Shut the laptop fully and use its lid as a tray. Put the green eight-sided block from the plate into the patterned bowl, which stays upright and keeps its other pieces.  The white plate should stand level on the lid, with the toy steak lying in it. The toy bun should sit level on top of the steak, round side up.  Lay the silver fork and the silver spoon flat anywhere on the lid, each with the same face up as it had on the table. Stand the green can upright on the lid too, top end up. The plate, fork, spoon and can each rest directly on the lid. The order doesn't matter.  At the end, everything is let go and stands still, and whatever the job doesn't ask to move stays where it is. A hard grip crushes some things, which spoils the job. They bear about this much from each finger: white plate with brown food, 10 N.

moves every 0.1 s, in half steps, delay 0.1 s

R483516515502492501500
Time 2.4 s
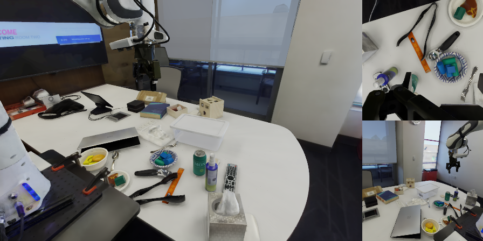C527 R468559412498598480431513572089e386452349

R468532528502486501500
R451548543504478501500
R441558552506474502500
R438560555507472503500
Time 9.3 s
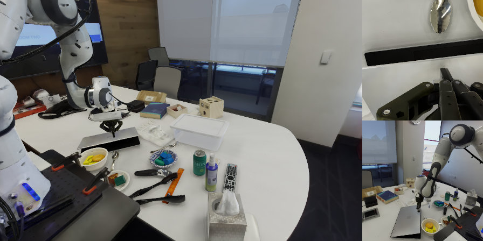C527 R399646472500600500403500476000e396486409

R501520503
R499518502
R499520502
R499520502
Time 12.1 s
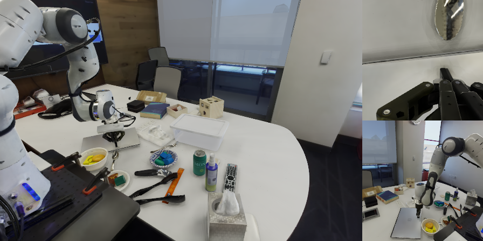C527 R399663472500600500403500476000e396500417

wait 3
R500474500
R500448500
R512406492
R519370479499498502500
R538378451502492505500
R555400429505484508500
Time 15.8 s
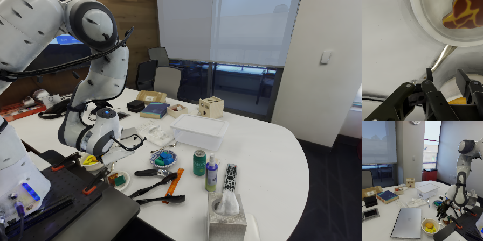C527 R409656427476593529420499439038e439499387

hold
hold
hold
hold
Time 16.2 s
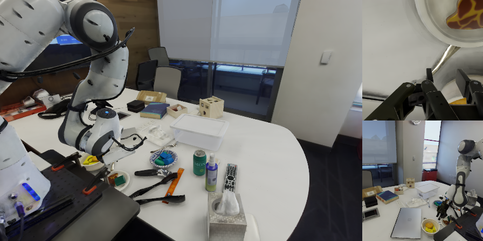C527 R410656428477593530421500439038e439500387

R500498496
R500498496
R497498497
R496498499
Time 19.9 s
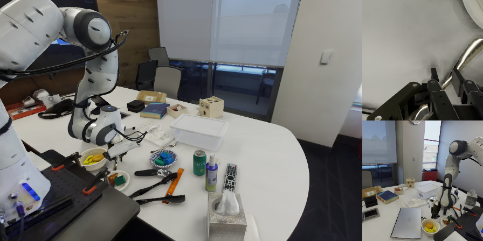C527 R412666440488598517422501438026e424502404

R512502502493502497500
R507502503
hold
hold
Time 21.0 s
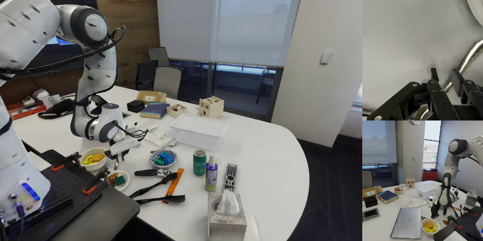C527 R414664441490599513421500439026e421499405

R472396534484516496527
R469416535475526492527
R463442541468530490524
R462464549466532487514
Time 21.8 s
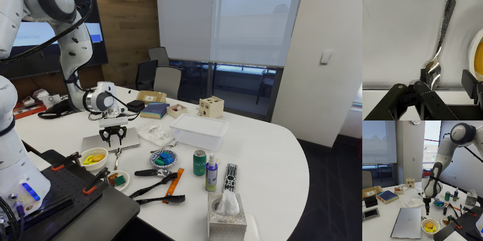C527 R406648454499599487408494462053e395484408

R498516533479522492500
R499520530481520493500
R497522529483518493500
R494522528487514495500
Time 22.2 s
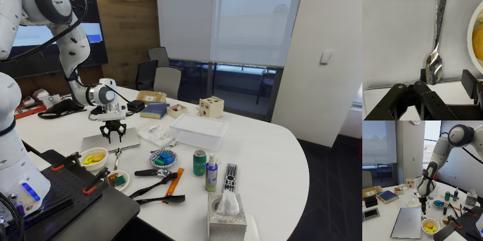C527 R405647459501597476404495473053e390487411

R495522524488512498500
R496526520492508499500
R498528516496506499500
R499530514
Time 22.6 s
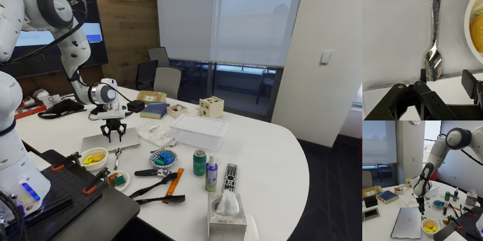C527 R404649462501596471402495479053e388490413

R498526510
R499520508
R500514506
R500512504
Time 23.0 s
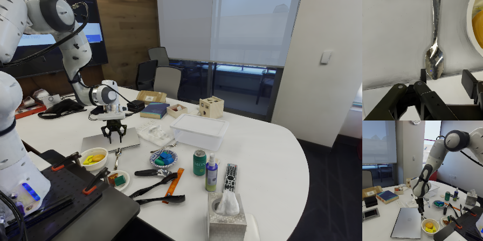C527 R403651463502596471402496480053e388492415

R501510503
R499510502
R500508500
R500504500
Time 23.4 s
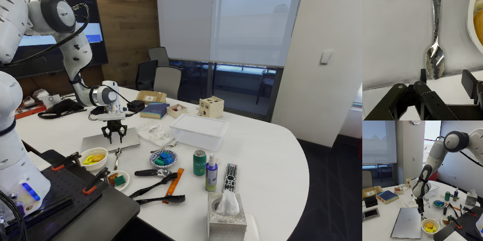C527 R404652463502596470402496480053e388493415

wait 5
R501504498
R501510496
R502516494499502502500
R504520495
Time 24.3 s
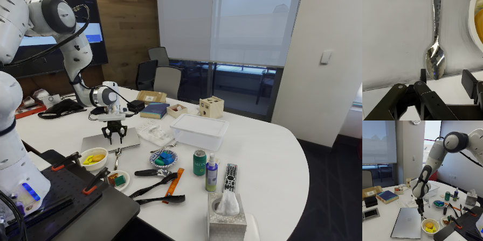C527 R404653463501595470402495481053e388494416

R503522497
R505524498502504501500
R504524500
R506524500
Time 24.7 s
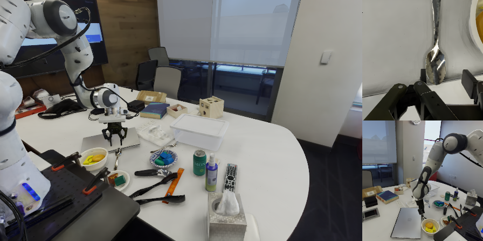C527 R404655461501595469402495482053e388496416

R506524502
R505526504
R505526504
R505528504504504501500
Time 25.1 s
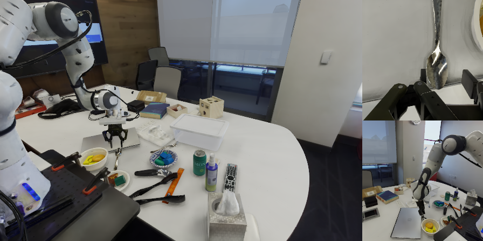C527 R404658460501595468402495482053e388498417

R506528502504504501500
R506528502506504500500
R505528504506504500500
R504526501506502500500
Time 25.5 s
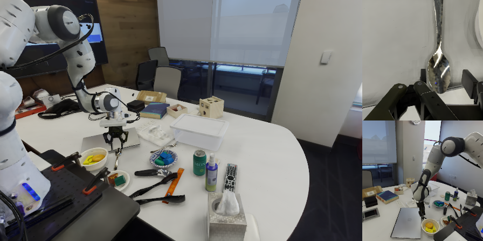C527 R405660460501595468402495483053e389500418

R503526503
R503524503
R505524504
R505518504
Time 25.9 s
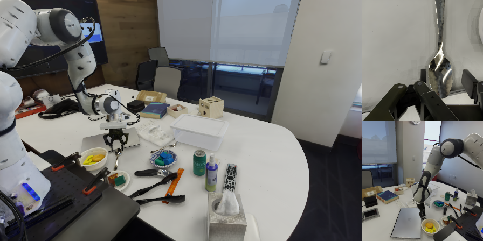C527 R405663459501595468402495483053e389501419

R504514506
R503510508
R503508508
R502508507
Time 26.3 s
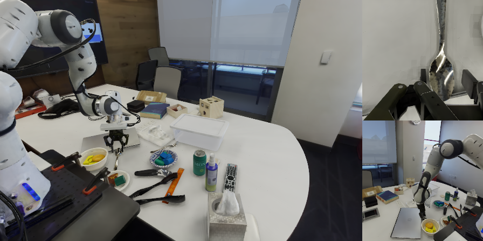C527 R405664459501595468402495483053e389503419

R502508507
R500506504
R499504502
R496502500
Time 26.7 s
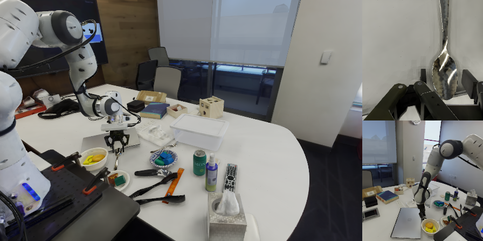C527 R406665459501595470401496484053e390503420

R494500500
R496498500
hold
hold
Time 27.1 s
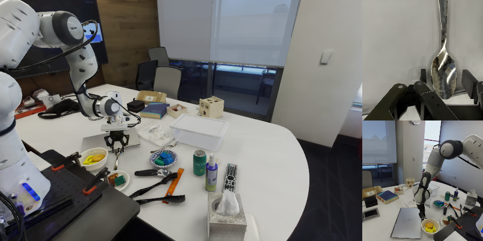C527 R405666460500596471401495484053e390503420

hold
hold
hold
hold
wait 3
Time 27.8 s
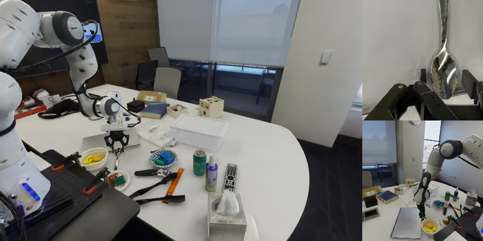C527 R405666460500596471401495484053e390503420

R499498497500502500460
R499498497500500500460
R499498497500500500460
R499498497500500500461
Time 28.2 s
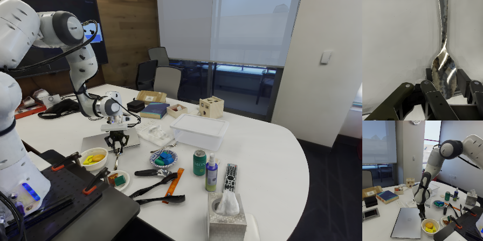C527 R405666460500596471401495484037e390503420

R501498498500500500465
R501498498500500500465
R501498498500500500465
hold
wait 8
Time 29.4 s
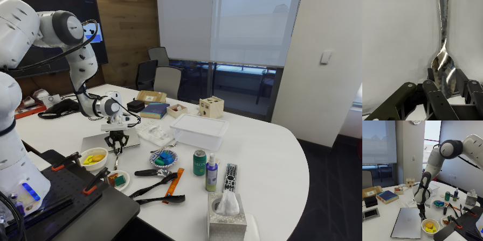C527 R405665459500596471401495484035e390502419

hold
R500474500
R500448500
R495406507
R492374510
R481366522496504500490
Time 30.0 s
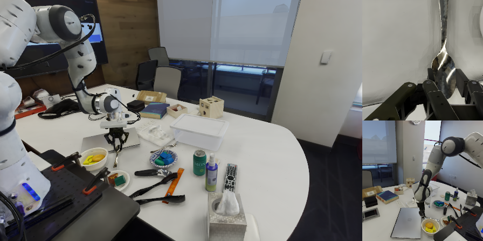C527 R405659461500596472401496484035e390498417

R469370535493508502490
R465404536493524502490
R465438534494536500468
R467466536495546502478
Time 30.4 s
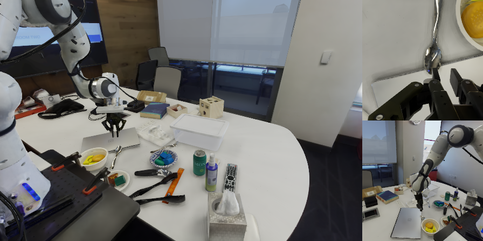C527 R403641467499596473401496490017e389487411

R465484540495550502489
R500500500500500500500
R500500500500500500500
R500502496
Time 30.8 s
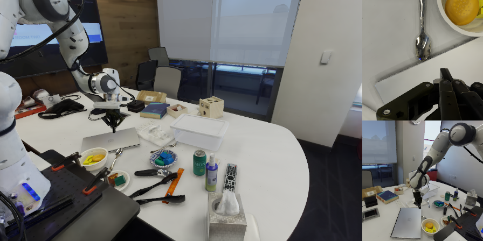C527 R401637470495596474400497505000e388485410

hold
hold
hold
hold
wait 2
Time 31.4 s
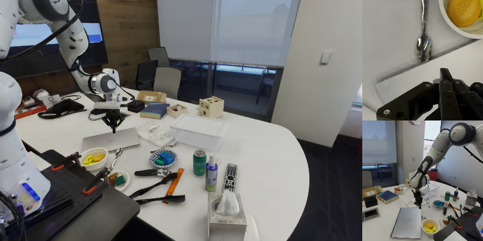C527 R401637469496596473400497504000e388485410

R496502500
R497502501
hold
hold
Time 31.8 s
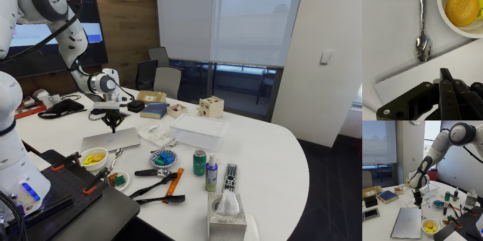C527 R401637470496596473400497505000e388485410

hold
hold
hold
hold
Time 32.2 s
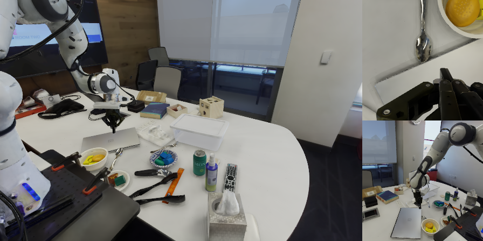C527 R401637469496596474400497505000e388485410

hold
R507522488503500499540
R512542475503502497540
R518564460506502496540
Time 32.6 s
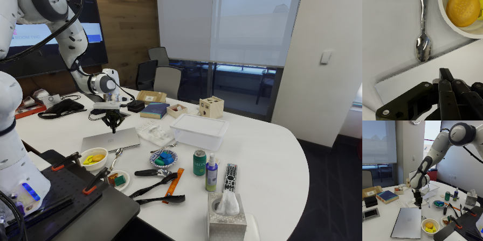C527 R401638469496596474400497505007e388485410

R523580451506502496536
R521572457506502496527
R520576460506500496517
R517578466508500497506
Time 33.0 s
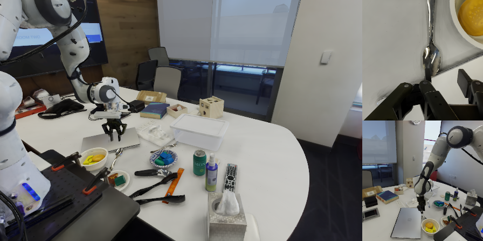C527 R404648462498597477400499506046e388489412

R512578475
R510578480
R505570491
R503562499
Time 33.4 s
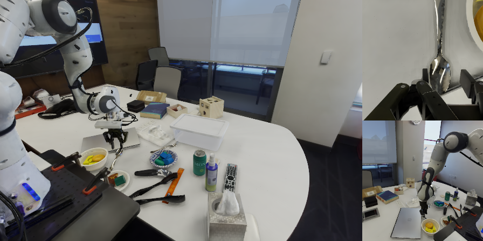C527 R406658457500598479400501506048e390494415

R501550509
R501540515
R511528517506508502500
R522520515507516503500
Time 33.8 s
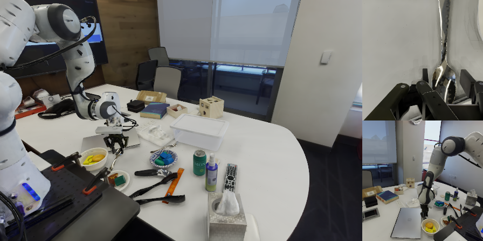C527 R407664455500598479400501506048e391499418

R537516510512528502500
R545514505514536501500
R541512499515540499500
R533510493515540499500
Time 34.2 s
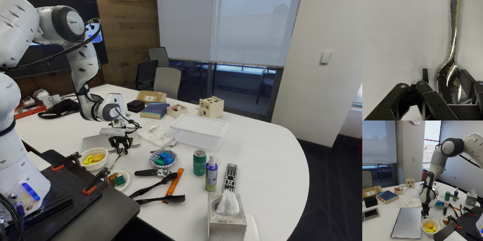C527 R413665456499599483401502515048e394500418

R517508494513536501500
R508508495513532501500
R501506498510526502500
R496506500507520503500
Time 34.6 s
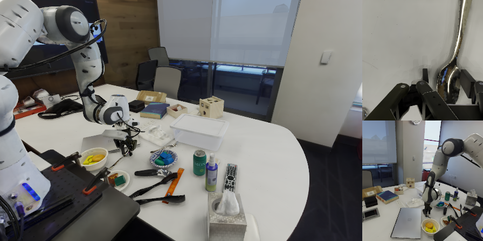C527 R420666454499600491406502533048e399500416

R483504489508514501484
R471504480508510501484
R466502476508508501486
R464500475508506501500
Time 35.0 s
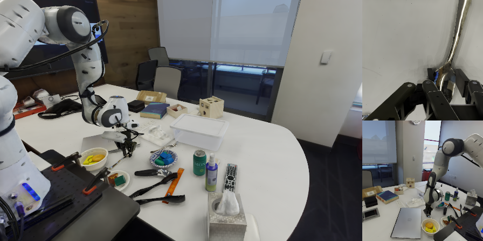C527 R420667453500600495407502537035e400500416

R463500473506506502500
R465500474505506504500
R466498476505506504500
R469498480503506503500
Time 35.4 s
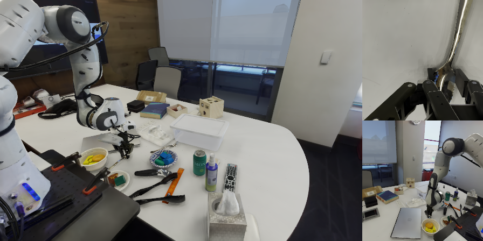C527 R418667449502600498407502538035e400500416

R470498482503506503500
R470498482503504503500
R473498487502504505500
R476498491502504505500
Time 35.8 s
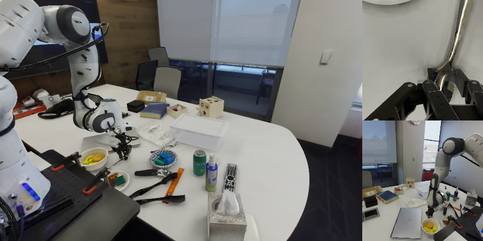C527 R416667447502600499407503538035e400500416

R478498496502506505500
R479498498502506505500
R480498501502506505500
R480498501502504505500
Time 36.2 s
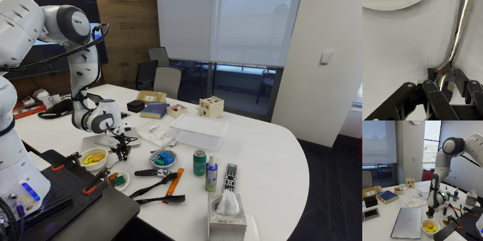C527 R416667446502600500407502538035e400499416

R484498502500504504500
R490498503
R495498502
hold
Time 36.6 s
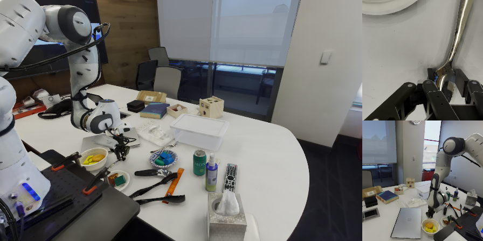C527 R413667446500600500408500540035e401499415

hold
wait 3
R518498509
R534498517
R550500526
